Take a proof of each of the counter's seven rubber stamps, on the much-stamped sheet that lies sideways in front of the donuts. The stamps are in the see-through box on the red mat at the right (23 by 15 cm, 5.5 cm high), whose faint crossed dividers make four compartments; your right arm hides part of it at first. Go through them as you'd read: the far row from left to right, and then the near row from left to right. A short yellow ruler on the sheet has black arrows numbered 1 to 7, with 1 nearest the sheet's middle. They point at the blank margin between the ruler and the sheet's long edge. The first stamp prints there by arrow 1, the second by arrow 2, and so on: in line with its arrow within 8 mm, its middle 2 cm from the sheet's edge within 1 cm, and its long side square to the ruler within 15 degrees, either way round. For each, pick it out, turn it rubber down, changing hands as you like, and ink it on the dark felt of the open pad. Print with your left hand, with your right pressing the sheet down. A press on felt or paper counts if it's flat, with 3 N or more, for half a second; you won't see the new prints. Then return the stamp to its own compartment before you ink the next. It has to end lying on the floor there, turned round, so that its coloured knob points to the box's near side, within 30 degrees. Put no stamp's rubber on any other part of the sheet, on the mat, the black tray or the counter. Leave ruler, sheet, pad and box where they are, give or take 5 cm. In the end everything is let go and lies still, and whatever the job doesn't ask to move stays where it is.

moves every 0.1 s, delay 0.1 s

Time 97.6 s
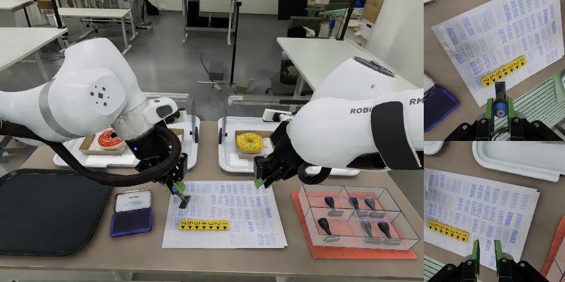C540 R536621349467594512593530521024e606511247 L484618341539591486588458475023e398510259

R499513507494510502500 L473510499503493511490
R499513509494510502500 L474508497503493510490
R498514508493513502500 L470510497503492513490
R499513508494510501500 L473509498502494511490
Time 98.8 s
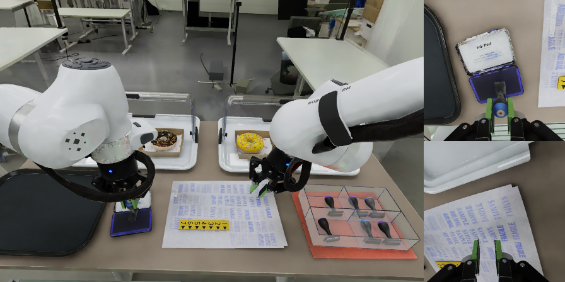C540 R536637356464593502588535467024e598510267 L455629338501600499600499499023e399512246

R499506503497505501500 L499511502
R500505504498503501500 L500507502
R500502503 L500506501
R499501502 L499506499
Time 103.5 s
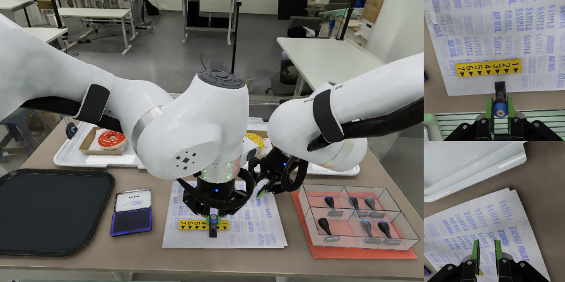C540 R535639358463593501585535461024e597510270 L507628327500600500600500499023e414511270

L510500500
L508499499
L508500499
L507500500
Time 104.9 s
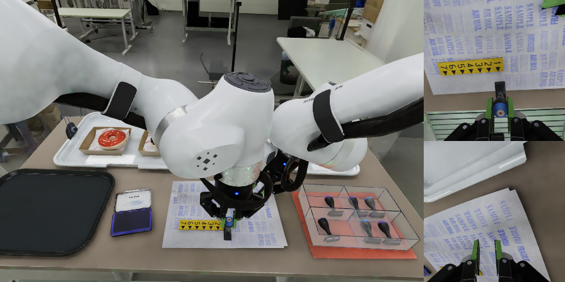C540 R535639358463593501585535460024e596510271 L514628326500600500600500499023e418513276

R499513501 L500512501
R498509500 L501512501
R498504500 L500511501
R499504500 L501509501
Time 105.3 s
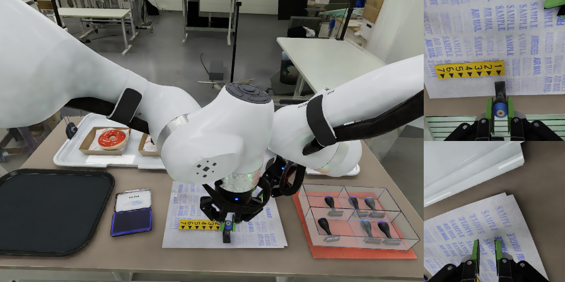C540 R535643358463593501585534460024e595510274 L514633326499600500600501500023e419513279

R500505499 L500507501
R500505497 L499507500
R501505496 L498507500
R501505496 L499505500
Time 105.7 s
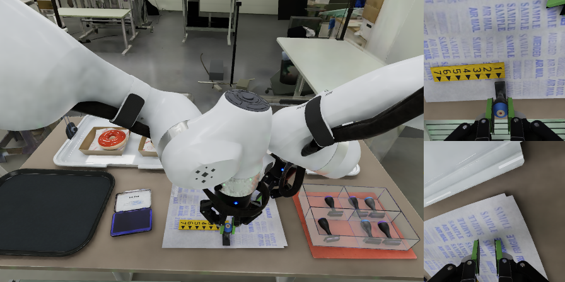C540 R535644358463593502585535460024e595510274 L514635326499600500600501500023e420514280

R501504497 L499505500
R500503497 L498506500
R500503497 L498506500
R500503497 L498505500
R500503497 L499505500
R500503497 L499505499
R500503497 L498505500
R500503497 L498505500
R500503497 L498505499
R500503497 L499505499
R500503497 L498505499
R500503497 L498505499
R500503497 L498505499
R500503497 L498505499
R500503497 L498505499
R500503497 L498505499
R500503497 L498505499
R500503497 L498505499
R500503497 L498505499
R500498497 L498500499
R500492497 L498495499
R500478498498502501500 L500488502499500498490
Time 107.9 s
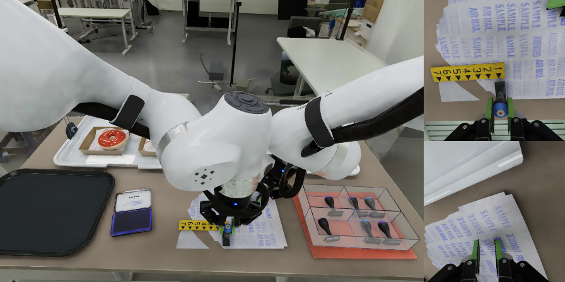C540 R535644357463593501585535460024e595510273 L514636326499600501600501500023e419513280

R500464500497505501500 L501481505500500496490
R501462500493509503500 L503480512500498491490
R501468500491513503500 L504482515500497487490
R501475501490515504500 L505483518500498484490
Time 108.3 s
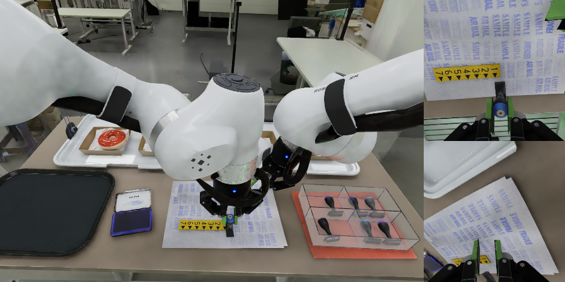C540 R535632356460592499579534449024e599509265 L516628329508600501600492502023e417512276

R500476500490515505500 L506482518500498484490
R500475498489515505500 L507480517500497484490
R500475499489515505500 L507481518500497484490
R499474500489515505500 L507481518501498484490
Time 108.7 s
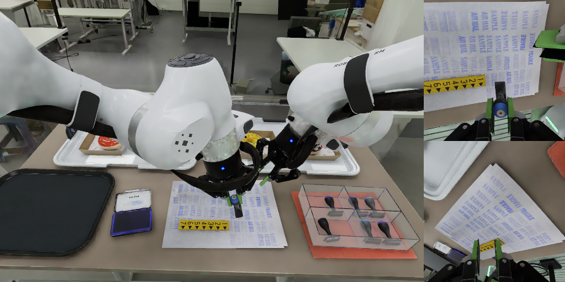C540 R535623356453588494562528427024e601509261 L519620337530595502595470506023e413511271

R499475500490515505500 L507481517501498484490
R500475500490515504500 L507480517500497484490
R500475499490516504500 L506480518500497484490
R500475499489516505500 L507480519501498484490
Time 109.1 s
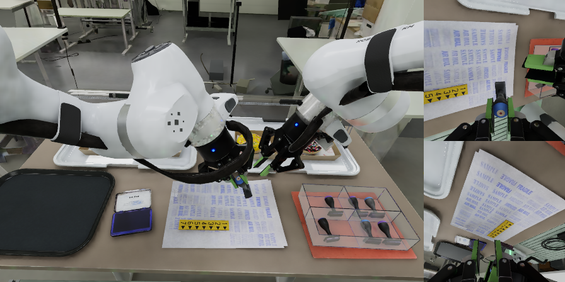C540 R535613356446584493542519411024e603509257 L523612345551586503585449510023e412511269

R501475499489515505500 L507480518501498484490
R500475499490515505500 L507482516500497486490
R499475500490515504500 L506484516500497487490
R500482499493510503500 L504490511501499492490
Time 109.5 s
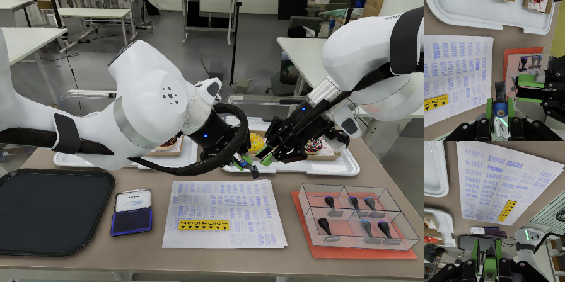C540 R534604355439579493519506402024e604510252 L526604352568573506572432513023e411511270

R501488500496506502500 L502496505501500496490
R500491501497505502500 L501498502
R500493500499503502500 L500498502
R501496499 L499499502
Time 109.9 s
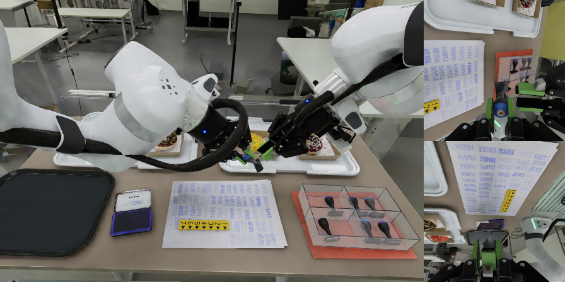C540 R534600355436577494509500400024e605510250 L527602354571570506569428513023e411511271

R501498500
R501497501
R501497501
R501497501
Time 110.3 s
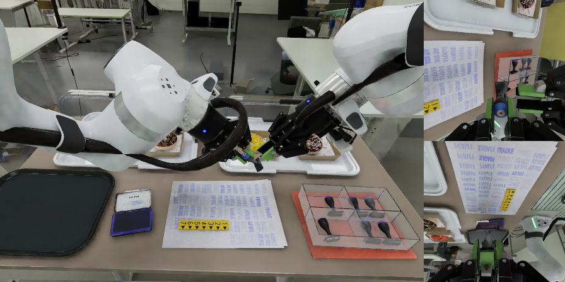C540 R534600355436577494509500400024e605510249 L527602354572570506568428513023e411511271

R500498500
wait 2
R497504500
R494509500
R489515500
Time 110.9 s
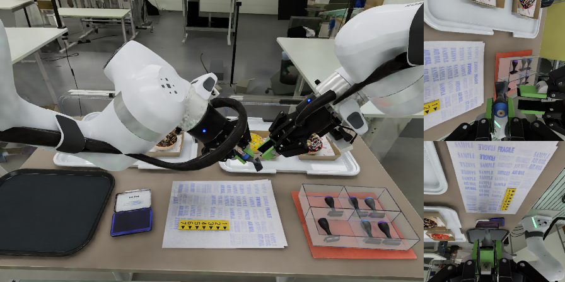C540 R534600355435576494509500400024e605510249 L527602355572570506569428513023e411511271

R487518500500500499500
R490513500
R494507501
R498502501
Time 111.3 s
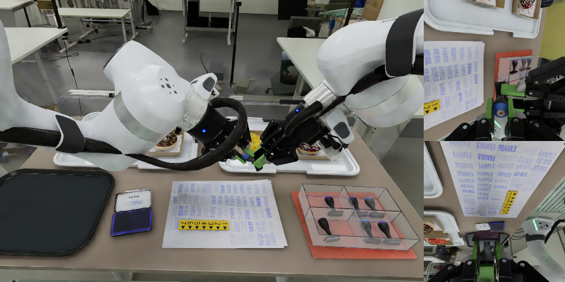C540 R530605354436577494509500400024e604510252 L527602355572570507568428513023e411511271

R499501501
hold
hold
R499501501500500500476
R499501501500500500476
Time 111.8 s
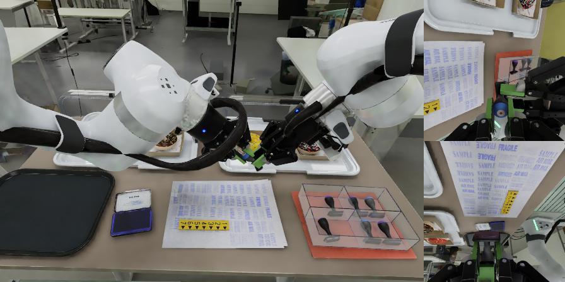C540 R530606354436577494509500400022e604510252 L527602355572570507568428513023e411511271

R499501501500500500479
R499501500500500499487
R500500500500500499487 L500500500500500499515
R500500500500500500487 L501500500500500499515
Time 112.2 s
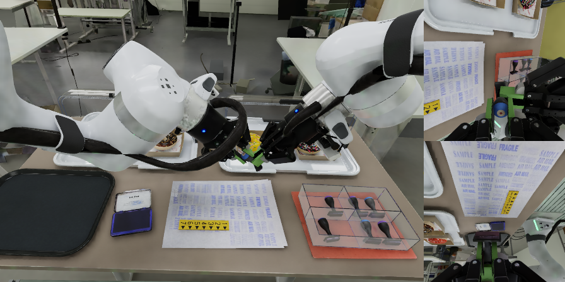C540 R530606355436577494509500400013e604510253 L526602355572569507568428513023e410511271

L498497499500500500515
L495495499500500500509
L486488498
L479483497
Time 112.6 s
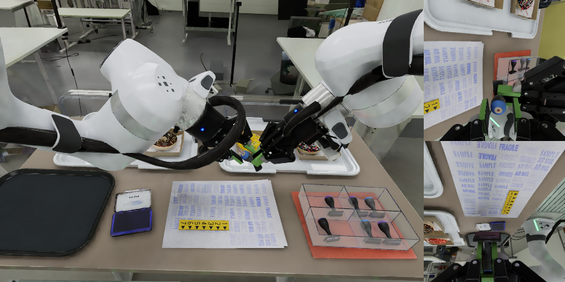C540 R529606355436577494509500400013e603510253 L525600354572569507568428513038e409510269

R506502499502496498490 L482485496499504499500
R510504499504492497490 L490493495497508498500
R517507500505488496490 L499503497496513496500
R521508500506485495490 L502503498495517494500
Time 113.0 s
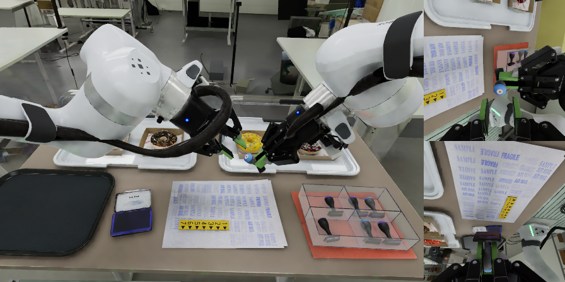C540 R532607354439579492517504402013e604510253 L520595352574567500567426509038e406510265

R523510500507483494490 L504502497494518493500
R522509500507483494490 L503502498494518494500
R522509500507483494490 L503502496495518494500
R523509500507483494490 L503503496495518494500
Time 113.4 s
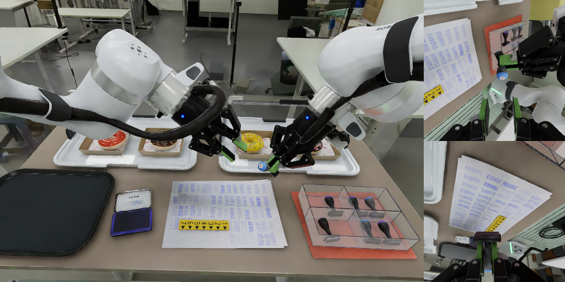C540 R541611354449585487542512410013e604510255 L521596350576560475561421499038e409511276

R523509500507484494490 L502503497495517494500
R523509500507484494490 L502502498495516494500
R523509500508483494490 L501501499497510496500
R523510499508483494490 L500501500499505498500
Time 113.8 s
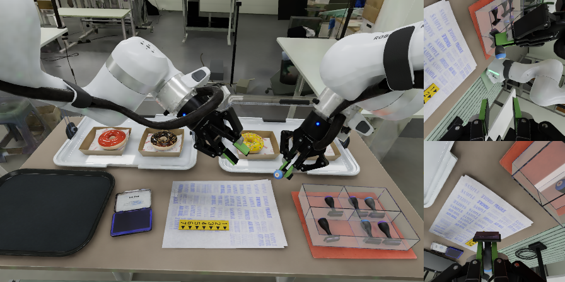C540 R551615353460590485564516425013e604509256 L522597349573551454553416491038e413514287

R523510499508484494490
R524509499508484494490
R524508499508483494490
R523509500507483494490
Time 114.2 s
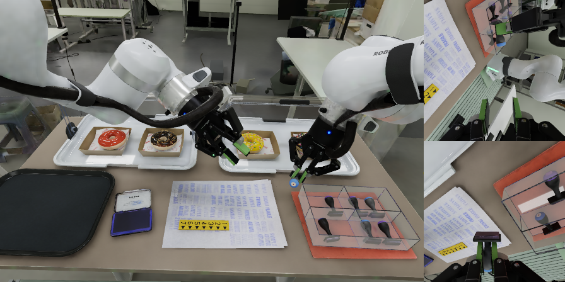C540 R560619353472595487582517446013e604510254 L522597348572550452552415490038e414514289

R523510500508484494490
R523510500508484494490
R522508498508485494490
R519507499506487495490
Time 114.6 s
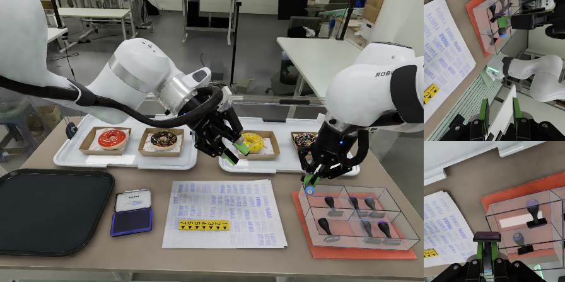C540 R570624353483598491594514470013e605510252 L522597348572550452552415490038e414514289

R515505500505490497490
R512504501504492498490
R510503500504493498490
R509503500503494497490
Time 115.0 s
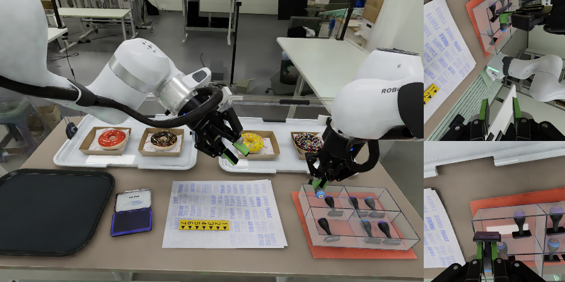C540 R575626353489599495598511485013e605510249 L522597348572550452552415490038e414514289

R508503500503495498490
R508502501503495498490
R505501500502497499490
R505501499502498499490
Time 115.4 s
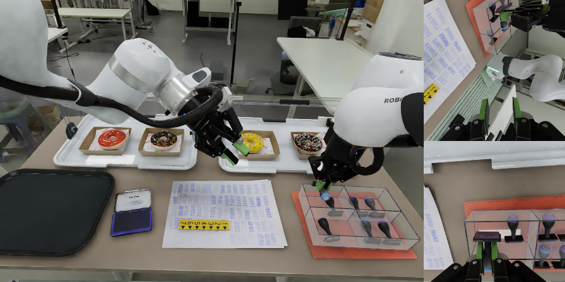C540 R578627352492600498599508493013e606511248 L522597348572550452552415490038e414514289

R505501500503496499490
R505501500502497499490
R502500500
hold
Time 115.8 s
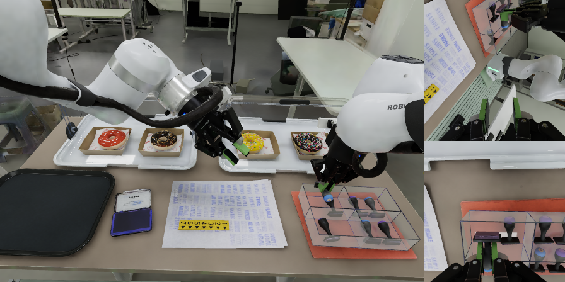C540 R580628352493600500600507497013e606511247 L522597348572550452552415490038e414514289

hold
R501505501
R501510501
R501522501500501499490
R500530501
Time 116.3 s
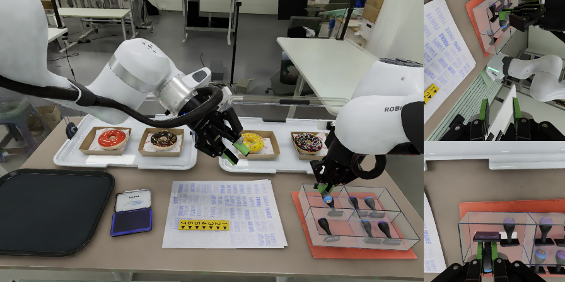C540 R580630352493600499600507497013e606510249 L522597348572550452552415490038e414514289

R499530501
R499526501
R499515500
R499510500
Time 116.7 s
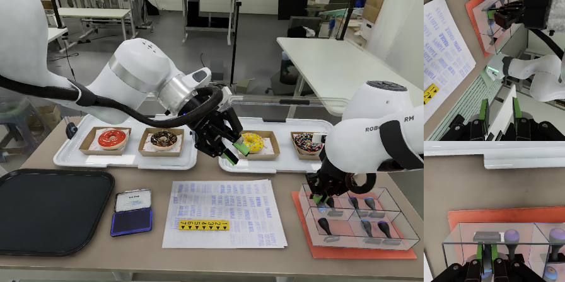C540 R580641352494600499600506496013e604509257 L522597348572550452552415490038e414514289

R498504501
R498503500
R499502500
R499502500
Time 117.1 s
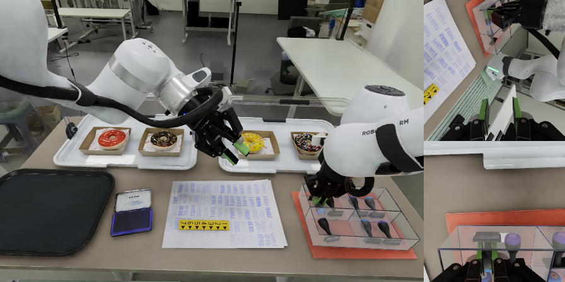C540 R580643353494600500600506496013e604509259 L522597348572550452552415490038e414514289

R499500500500500500514
R499498500500500500511
R500482500500500500511
R502467500
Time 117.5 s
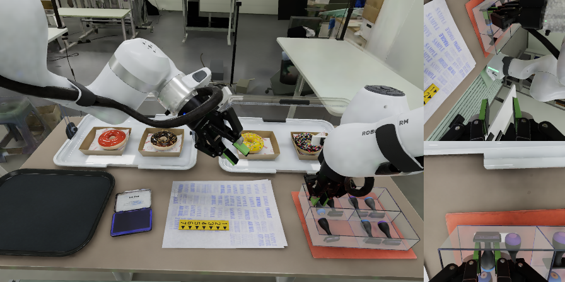C540 R580642353494600500600506496022e604509257 L522597348572550452552415490038e414514289

R504460498
R505468497500500498500
R507486496500498493500
R509495495500497489500
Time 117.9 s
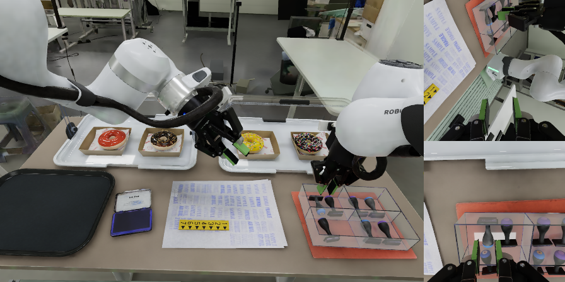C540 R581629352496600500600504497024e605511248 L522597348572550452552415490038e414514289

R506500495500499492500
R505499497501499493500
R507499496501499492500
R507499495501499490500
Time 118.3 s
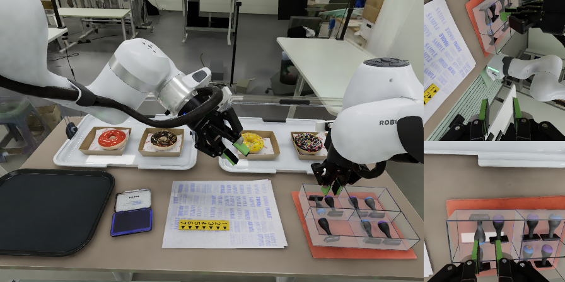C540 R584629351507600500600493500024e604511247 L522597348572550452552415490038e414514289

R507499495500498491500
R508499496500498493500
R506499497500499494500
R504499498501500496500
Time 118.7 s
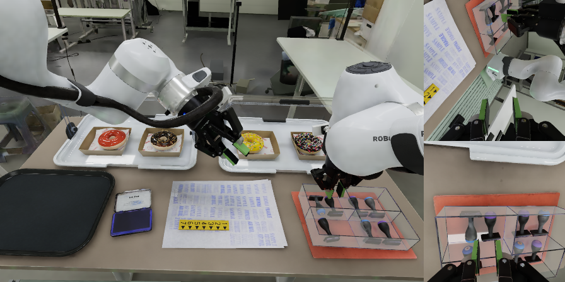C540 R586629349519598500598481503024e602511246 L522597348572550452552415490038e414514289

R502499499
hold
hold
hold
hold
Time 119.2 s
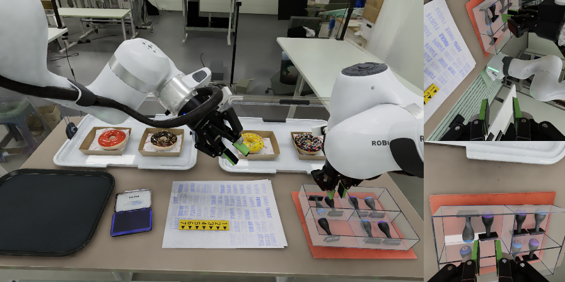C540 R587629349521598500598479503024e601511245 L522597348572550452552415490038e414514289

hold
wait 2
R501504500
R502509500500499500500
R504522501
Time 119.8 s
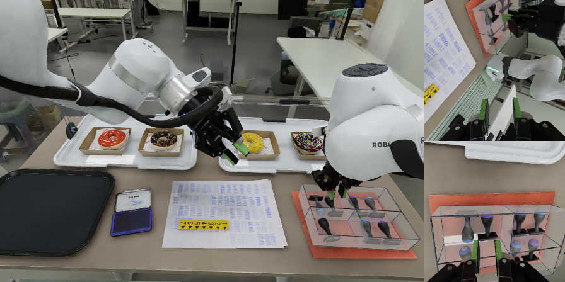C540 R587630348521598501598479503024e601511246 L522597348572550452552415490038e414514289

R506530502
R506529502
R504522502
R502512501
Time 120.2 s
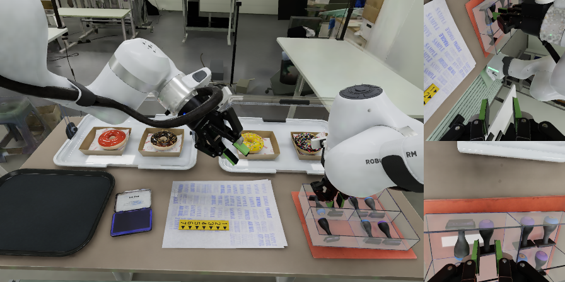C540 R589640348521598501598479503024e600510252 L522597348572550452552415490038e414514289

R501508501
R500503501
hold
hold
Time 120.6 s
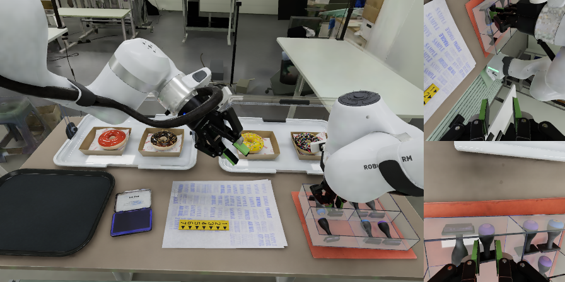C540 R590643349521598501598479503024e600510255 L522597348572550452552415490038e414514289

hold
R500501501500499500476
R500500501500499500476
R500500500500500500479
R500500500500500500485
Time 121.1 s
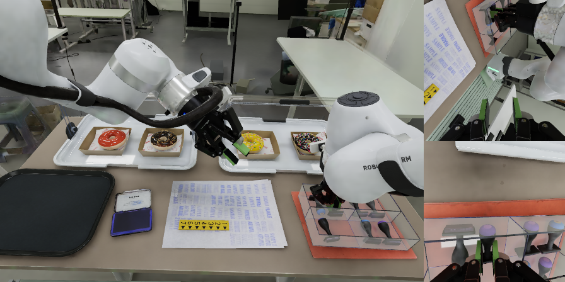C540 R590643349521598501598479504015e600510255 L522597348572550452552415490038e414514289

R499496500500500500485
R499492499500500500485
R496478499
R493467498
R493470498
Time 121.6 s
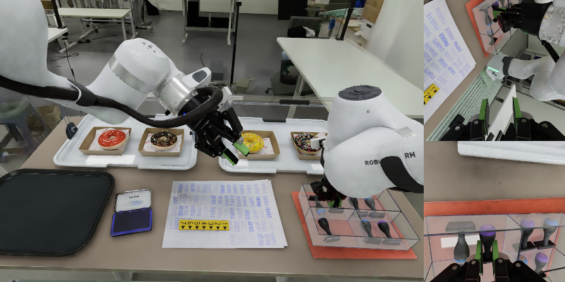C540 R589638349521598502598479504015e600510251 L522597348572550452552415490038e414514289

R493473497
R493472498499499501490
R494476498
R489482496501496502490
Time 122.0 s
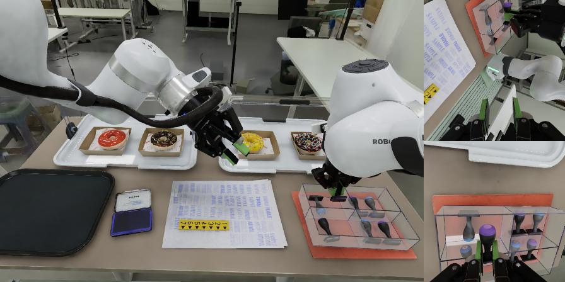C540 R586626349521598501598479504015e602512244 L522597348572550452552415490038e414514289

R482489496502492504490
R473482495504488506490
R471479493505487507490
R477486493504490505490
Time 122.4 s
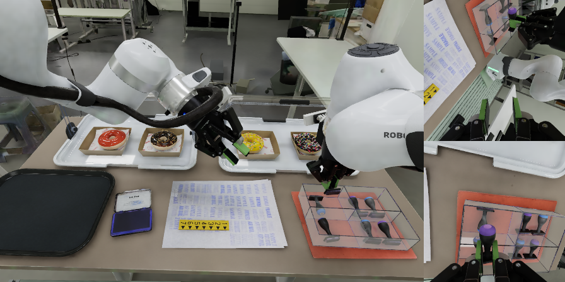C540 R577619348515599508597484517015e605513237 L522597348572550452552415490038e414514289

R477487494503489505490
R474484496503487506490
R476484496504489506490
R477484494504489506490
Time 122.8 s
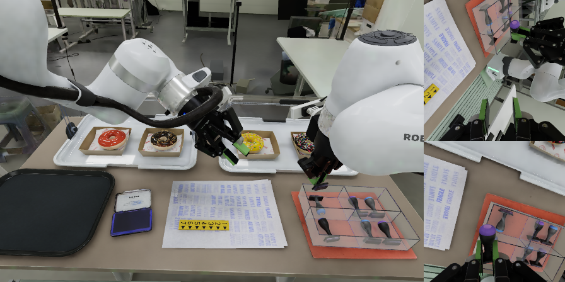C540 R567612347506599515594490532015e610516232 L522597348572550452552415490038e414514289

R473486494504487506490
R476487495503490506490
R477491495504489506490
R473494496505484507490
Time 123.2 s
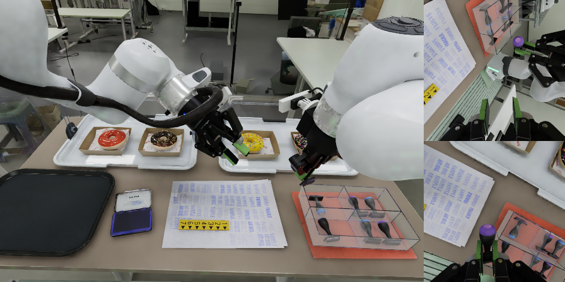C540 R557606345495598521588494547015e615517229 L522597348572550452552415490038e414514289

R468497493506482509490
R470500493505483508490
R484501497503491505490
R485501497502492505490
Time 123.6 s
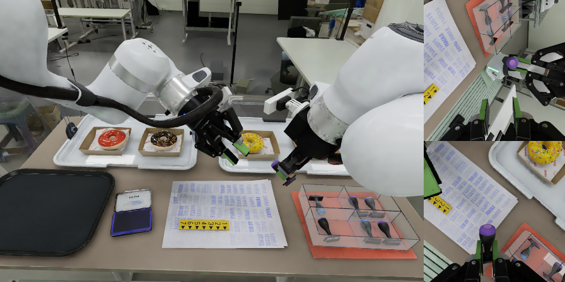C540 R545605344480595525575498566015e621518230 L522597348572550452552415490038e414514289

R483500497503490505490
R480501495503489506490
R489502497502494503490
R491500499501495503490
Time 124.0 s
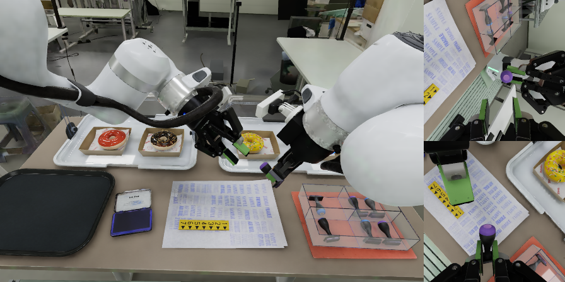C540 R538605342472592526566499575015e625518233 L522597348572550452552415490038e414514289

R491500499502495503490
R489500498502495503490
R492501498502495502490
R492500498501495502490
